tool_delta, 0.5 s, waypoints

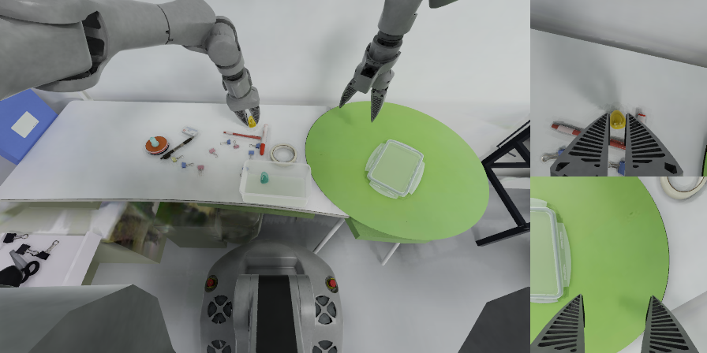R 318 498 589, 6 99 8, -80 0 60, 106. L -51 565 613, 14 96 25, 98 -17 9, 26. Base. Head 0 57. Camera 608, 0 84 54, 100 0 0

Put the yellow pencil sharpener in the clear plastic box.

R500500500500500500501 L509507470499500500491 B500500500
